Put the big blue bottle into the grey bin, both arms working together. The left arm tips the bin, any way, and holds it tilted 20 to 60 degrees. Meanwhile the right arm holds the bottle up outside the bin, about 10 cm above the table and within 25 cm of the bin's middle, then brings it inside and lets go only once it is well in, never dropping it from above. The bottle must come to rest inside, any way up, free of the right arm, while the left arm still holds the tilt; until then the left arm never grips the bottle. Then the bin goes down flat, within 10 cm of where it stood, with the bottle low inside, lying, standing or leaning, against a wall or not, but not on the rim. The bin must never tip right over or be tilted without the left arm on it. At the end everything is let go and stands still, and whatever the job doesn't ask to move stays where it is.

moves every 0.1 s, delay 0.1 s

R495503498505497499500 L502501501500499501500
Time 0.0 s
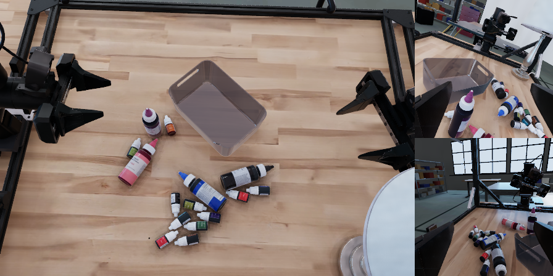C568 R560637306405496471470504595080 L454645325599510497501466406080

R490506496510494499500 L504501503500498503500
R481511492521487498490 L506502506499496506491
R474516489529482497490 L508502508499495508491
R470519487536478496486 L511504511499493510486
R468521487538477495491 L514504512498492511490
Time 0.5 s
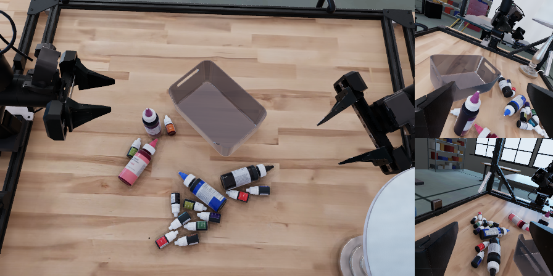C568 R552642303413513453451477584069 L457645327598519503509466406070

R468521487539476495489 L516506514498490514484
R468521487538476495493 L517507516498489516489
R468522488539476495490 L518509516498488516485
R468522489539477495493 L518512517499488516490
R468521490539477495492 L518513516499489516488
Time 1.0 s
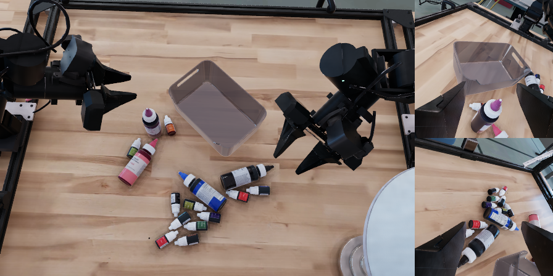C568 R535653297440558445421445528053 L466650334588544519535470411048

R468521490538477495495 L518514517498488516493
R468521490538477495494 L517516516498489516492
R468522491538477495500 L517516516498489516495
R468521492538477495495 L515517514498490514495
R468520491537478495500 L514516512499491512500
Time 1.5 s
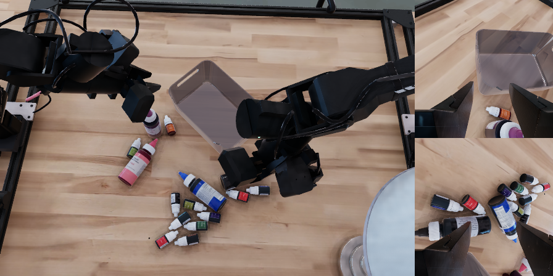C568 R519664293466591476418459459044 L474657342567566533557482420035

R469519491535479496500 L511514510499493510500
R470518492534480496500 L509511508499494509500
R477514495526485497500 L506508506499495506500
R484509497518490498500 L504506504499497504500
R493505499508496498500 L502503502
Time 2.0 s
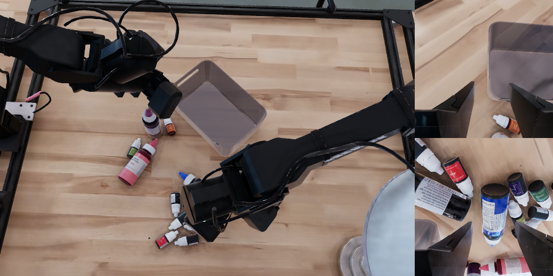C568 R505673289476596516436497423042 L479662346553576539568490427033

R498501499 L501502501
hold
hold
hold
hold
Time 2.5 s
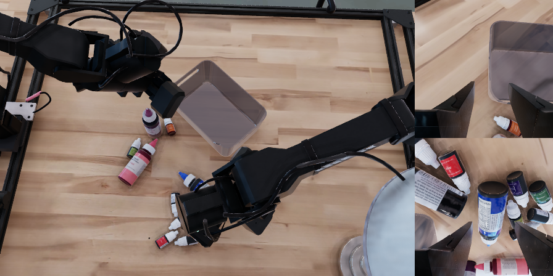C568 R504674288477595521439503421042 L480663346551577539569491428033

R493502506502501504500 L505506505
R486504512505503507500 L511511510500501500500
R485512513504503506500 L516519513
R488520510502502503500 L518525514
R491521507 L516523513500500500489
R493519505 L513518510500500500489
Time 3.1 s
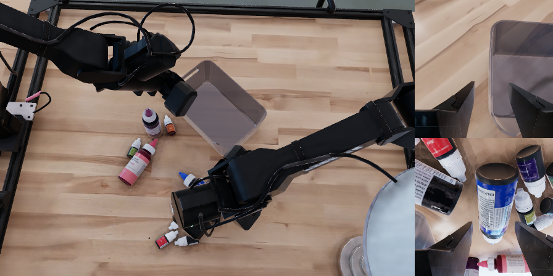C568 R498680293471592526436502423042 L486672351551577538568491427031

R496510503500500500482 L507509506500500500471
R499503501500500500482 L503503501500500500476
R500499500500500500489 L501500500500500500488
R500500499500500500489
R500500500500500500489
